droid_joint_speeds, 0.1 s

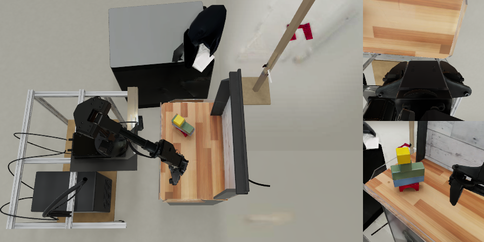R joints -23 -2 33 -5 64 -27, 211 -117 137, -12 -4 -99, 9 -100 3, 56. Camera 239 -267 1185, 1 30 -95, 100 -3 0

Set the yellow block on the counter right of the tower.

[0.40, -0.26, 0.02, 0.10, 0.26, -0.02, 0.00]
